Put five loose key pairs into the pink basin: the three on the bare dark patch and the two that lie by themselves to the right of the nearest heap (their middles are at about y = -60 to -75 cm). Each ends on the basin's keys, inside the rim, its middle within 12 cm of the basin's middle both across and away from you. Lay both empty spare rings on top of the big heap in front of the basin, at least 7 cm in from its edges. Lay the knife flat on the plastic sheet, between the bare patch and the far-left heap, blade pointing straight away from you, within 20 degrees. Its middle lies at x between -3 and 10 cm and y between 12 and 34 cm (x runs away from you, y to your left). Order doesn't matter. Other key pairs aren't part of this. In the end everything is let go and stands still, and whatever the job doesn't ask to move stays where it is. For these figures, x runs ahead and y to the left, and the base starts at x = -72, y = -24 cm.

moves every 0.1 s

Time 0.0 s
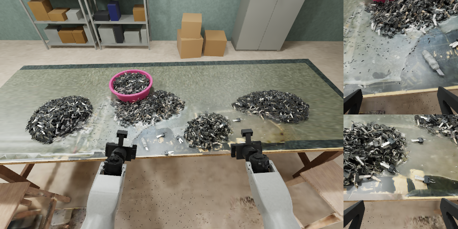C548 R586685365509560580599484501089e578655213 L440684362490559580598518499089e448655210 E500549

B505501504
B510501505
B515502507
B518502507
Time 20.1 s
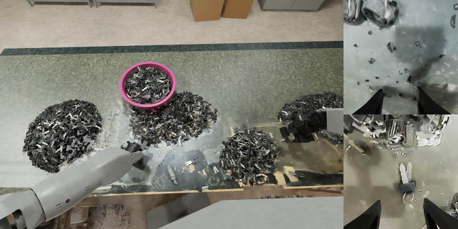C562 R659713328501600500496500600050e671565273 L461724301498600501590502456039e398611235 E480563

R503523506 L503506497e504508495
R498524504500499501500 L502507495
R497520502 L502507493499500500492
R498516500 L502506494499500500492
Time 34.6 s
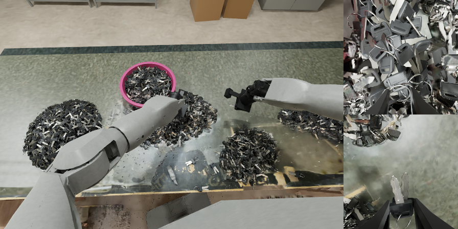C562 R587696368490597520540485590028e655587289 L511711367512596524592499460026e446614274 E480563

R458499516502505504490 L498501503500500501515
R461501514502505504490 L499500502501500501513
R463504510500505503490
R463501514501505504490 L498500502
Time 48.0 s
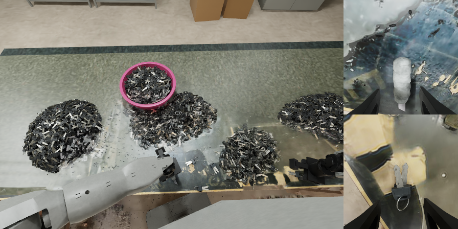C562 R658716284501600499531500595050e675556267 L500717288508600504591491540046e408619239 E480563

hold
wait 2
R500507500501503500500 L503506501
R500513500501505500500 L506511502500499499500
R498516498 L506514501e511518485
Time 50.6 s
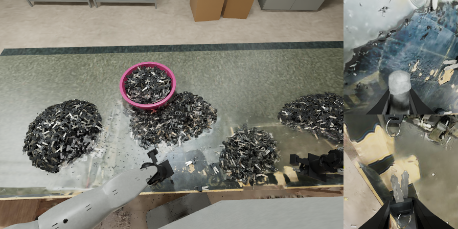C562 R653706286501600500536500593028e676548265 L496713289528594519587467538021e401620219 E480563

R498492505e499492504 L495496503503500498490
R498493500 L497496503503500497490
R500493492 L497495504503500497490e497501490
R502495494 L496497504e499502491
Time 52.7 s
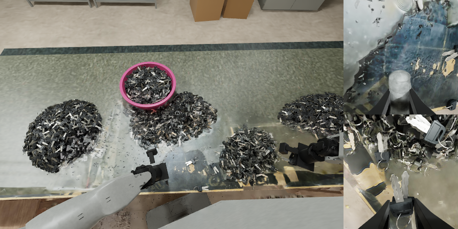C562 R639701297499600503541498591028e676548267 L493712289533591524592464513020e397617216 E480563

R465501522503502502490 L489502502505511504490e498501491
R464500522503502503490 L492503500505511503490
R465500521503503503490 L495507491503511503490
R466500521503503503490 L492504497504511503490
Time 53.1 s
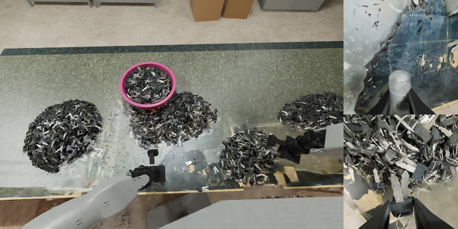C562 R627700305497600507545495589028e675553269 L491713288533591525594467495020e395616214 E480563

R465500521503503503490 L489500504506512504490e497499494
R466500521503502503490 L488499507506511504490e498500493
R465500521503502503490 L490502502505510503490
R465500522503503503490 L494508491503511503490
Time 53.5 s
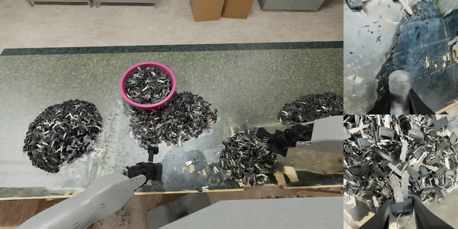C562 R616699313494599511549494587028e673559271 L488711290534590527593472476020e394615213 E480563

R465500521503503503490 L492505496504511504490
R464500521503502503490 L489501504505511504490e498499495
R464500521502502503490 L488499509506511505490e498500494
R465500521502503504490 L489502503506510504490
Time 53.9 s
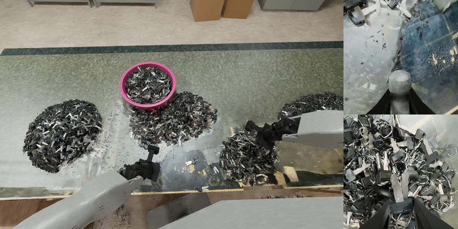C562 R603698321491599514552493585028e671565274 L485710293534589530589480459020e393613212 E480563

R465499522503503504490 L494507491503511504490
R467500522503503503490 L491505497504511505490
R467500521503503503490 L489500506506511504490e498499496
R465500522503502504490 L489497510507511504490e498500495
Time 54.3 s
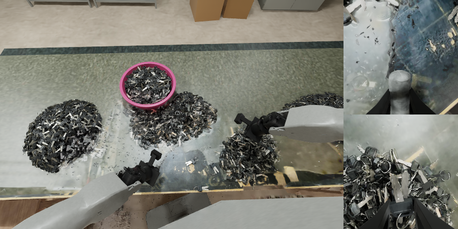C562 R591697330488598518556492582028e667572278 L483711292534589531581488443020e392612212 E480563

R465500521503502504490 L488502502505510505490
R467499521503503503490 L493508490502510504490
R466499521503503504490e487526506 L492504498504511504490
R464499522503503504490e486527506 L488500507506511505490e498499496
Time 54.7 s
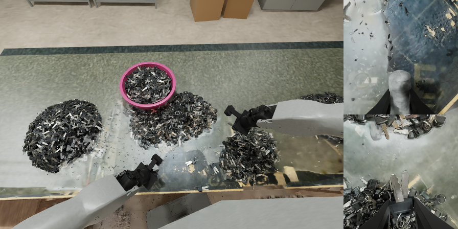C562 R579695340484596524560491579028e663580281 L481713289535589529571495430020e390610211 E480563

R468503517502503503490 L488498511507510505490e499501494
R469508509500502503490 L489502503505510505490
R465502517502502504490 L494508489502511504490
R466499522503503504490 L492504498504511504490e498500495
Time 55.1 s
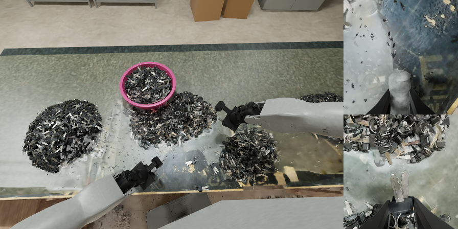C562 R568696345481595526563492577028e658588284 L478714288534590529559504419020e389610211 E480563

R465497524503503504490 L489498509506510505490e499501495
R465498522502503503490 L489500507506510505490
R466499520502503503490 L494506495503511504490
R463498521502502504490 L492504499504511505490
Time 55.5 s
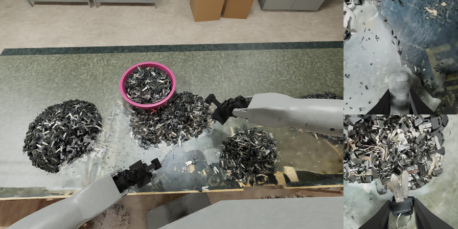C562 R556695354478593529567492574028e651596288 L475714289533590530545513412020e389609210 E480563

R464499521502502503490 L490500504505511505490e499501494
R466499521502503503490 L489497510506511505490e500503492
R464498521502503503490e475514517 L491501503505510505490
R464498521501503503490e474513518 L495509488502511505490
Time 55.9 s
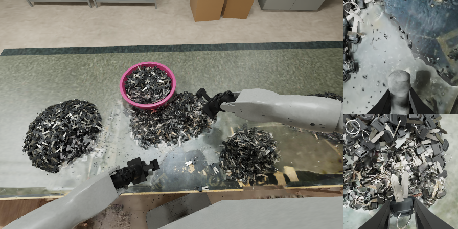C562 R544695362477592531570493571028e642602293 L472713292531590532529523407020e388608210 E480563

R465496524502503502490 L494505495503511504490
R464494525503503503490 L490500505504511505490e499501495
R463497522502502503490 L488497512506511506490e500502494
R465499519501502503490 L491501504505510505490
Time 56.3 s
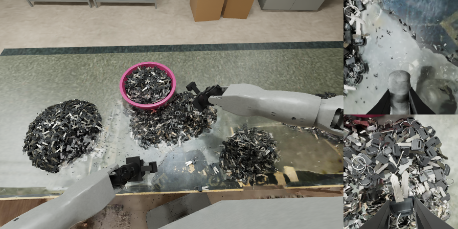C562 R533693371475591535573494568028e633607298 L468711295529589535512533406020e387607209 E480563

R465498520502503502490 L496509488500511505490
R464496522502503502490e470507518 L493505495502512506490
R464498520501503503490e470504519 L491499507504511505490e500502496
R463495523502503503490 L489496512505511506490e501503495
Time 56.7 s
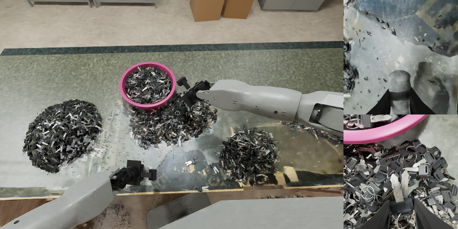C562 R522693377475590536575495566028e623610303 L467713292528591531495533406020e387606209 E480563

R464493526503503503490 L490502503503511506490
R464496522502502503490 L496509487499512505490
R463497520502502503490 L493504496501511505490
R463498521502503502490 L490499507503511506490e500502497
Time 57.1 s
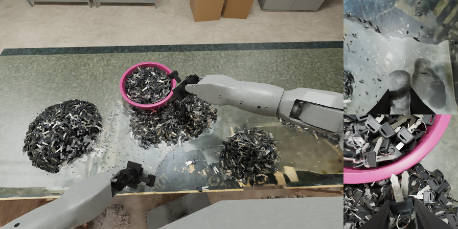C562 R511692386474588539578496562028e612612307 L465715289526592528478534409020e387606209 E480563

R463497520501503502490 L489498510503511506490e502504496
R462497520501502503490e463500515 L492502502502511506490
R462497521502502503490e463498515 L496509488498512506490
R465496523502502502490 L495505494499512506490
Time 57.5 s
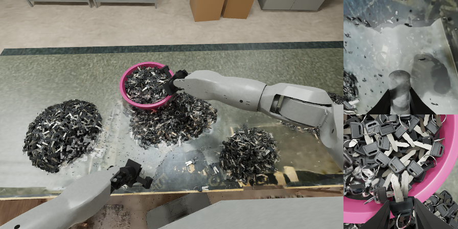C562 R498692396473587542581497559028e597613312 L462715290522594526458533416020e387606209 E480563

R463496522501503502490 L492499505501511506490e501503499
R461497520501502502490 L490497511502512506490e502504499
R462497518502502502490 L493502503501511505490
R462497519502502503490 L496508490497512505490
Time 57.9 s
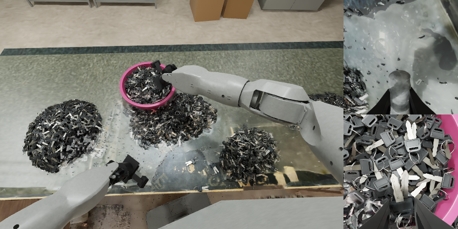C562 R486691404473586544583498555028e582613316 L458714293518595525442530425020e387606210 E480563

R462498520501502502490 L495504496498512506490
R464498520501502502490 L492500505500511506490e502503501
R463502519 L491497510501514507490e503504502
R465509517502501501490 L492502502498516508490
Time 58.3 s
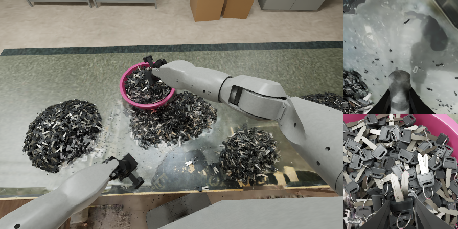C562 R475692413472584545585500553028e565611317 L454713295512597522426523437020e387606211 E480563

R471515513 L494507492495517508490
R473516508 L493503499496518508490
R483509504500500500515 L490498508497518508490e503504508
R490501502501500500515 L489497511497517508490e504506506
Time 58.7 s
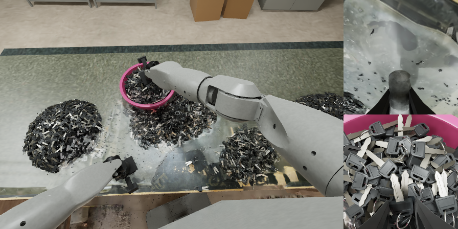C562 R467697416471584546585501552035e548608315 L450714294504599514410509457020e387606214 E480563

R494500499501499500513 L492502503496517507490
R502502501 L495508492493518507490
R502502501 L492505498494518507490
L489501508496518507490e505505507
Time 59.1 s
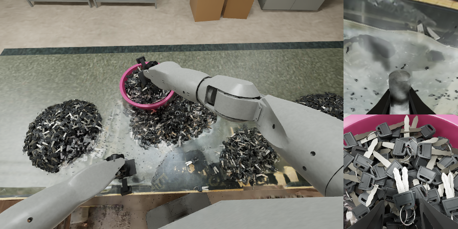C562 R466697415471584546585501553041e548608315 L448716291496600505402497481020e388606218 E480563

R501502501 L487500512496517506490e506507507
L489507502494517506490
L494516491493511503490
L495514498497505501490
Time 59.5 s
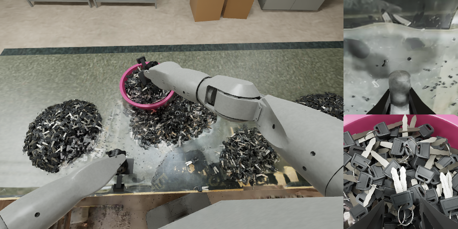C562 R467697416471584546585500552041e548608315 L444719292490600500400490500020e390608220 E480563

L495510504
L495508502
L497508501
L499507500499501500490e504507498
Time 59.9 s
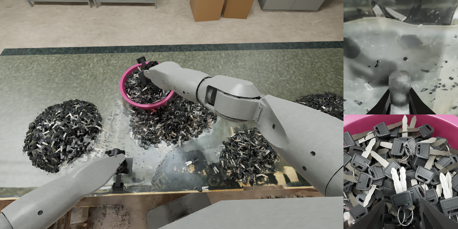C562 R467697416471584546585500553041e548608315 L442721294490599500401490500020e391609221 E480563

L500508499e505508498
L501509499
L502512493
L502508495499501500538
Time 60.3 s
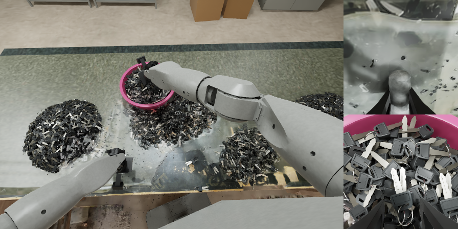C562 R467697416471584546585500552041e548608315 L441723294489599500401489501024e392610221 E480563

L501504498499501500538
L501502499499500500529
L501502499500500500509
L501502499
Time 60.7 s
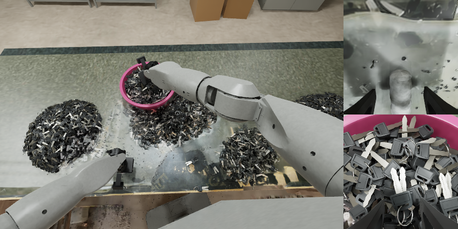C562 R467697416471584546585500552041e548608315 L441723294489599500401489501056e392610221 E480563

L500502498
L500502498
L500502498
L500502499
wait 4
R503483493 L497482500502500498500
R507465487 L494464500504500497500
R515471476499496500510e562510507 L486462501508500495500
R527487472499493498510e562511503 L478471504510500495500
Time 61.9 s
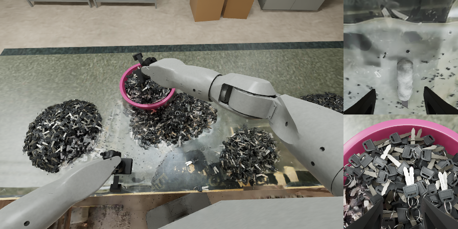C562 R466685410469583547583499556048e562609318 L442713293497600507400496502056e386604215 E480563

R532503469499492496506 L475477503510500496500
R531514465499490495500 L480479501510500495500
R525514465500488496500 L483478501510500494500
R519508467500488497500 L481479503510499495500
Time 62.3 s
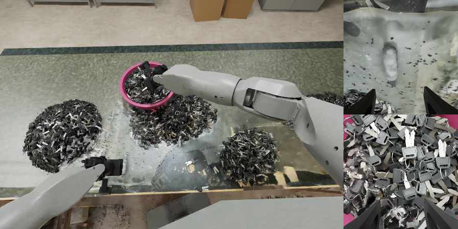C562 R476688397468585542574495567050e580611317 L436705293505598521400505503056e380596206 E480563

R521506469500489497500 L485487503506499498500
R521506468500488497500 L492494502
R523507471500488497500 L499498503
R524510469500488496500e533489502 L502498504
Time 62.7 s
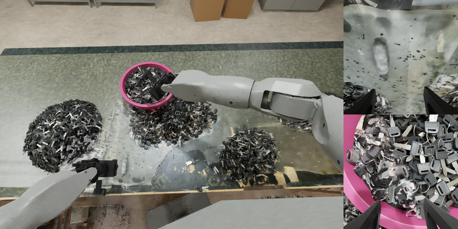C562 R482690385465586536561491579050e593610317 L432703293505597524400505502056e378593202 E480563

R523508468500488496500e531488503 L501499503
R520505470500488497500 L500499503
R518499476501489499500 L500499503
R519500474501488498500 L500499502
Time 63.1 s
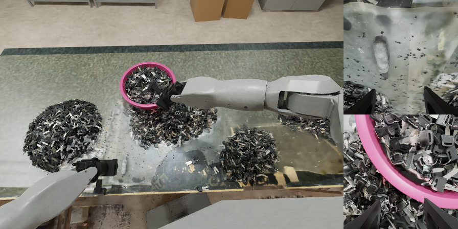C562 R489692372463588530546489588050e603606317 L432703294505597524400505502056e378593203 E480563

R521504471501488497500 Le502504497
R521506470500488497500 Le502504496
R520505469500488498500 L500502499
R519503472500489499500 L502507492
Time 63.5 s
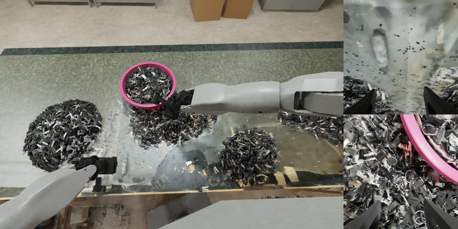C562 R497695358461589524529487595050e612602316 L432702295505597525400505502056e378594202 E480563

R519503472500488498500 L501504496
R520504471500488497500
R518503471501488497500e520499491 L499499503
R518503471500488497500e520502489
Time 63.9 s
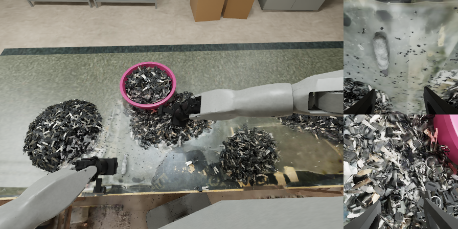C562 R503695348460590518511485598050e619599314 L432702295505597525400505502056e378594202 E480563

R521506468499488497500
R522510465498489496500
R522509467498488495500
R518504470499487495500e515503489
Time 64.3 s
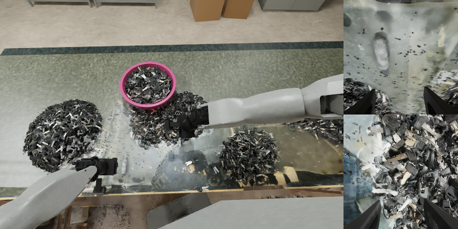C562 R511699333464593509492488599050e625597312 L432702295505597525400505502056e378594202 E480563

R514500477500489496500e514506487
R517504473499490496500
R525513459496488494500
R521510465497488495500
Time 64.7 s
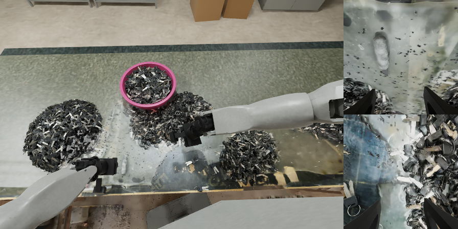C562 R517701323468595503477490597050e629597309 L432702295505597525400505502056e378594202 E480563

R516504475499490497500e513508485
R513503479500491498500e515512481
R518509470499491498500e516512479
R527524453495494496500
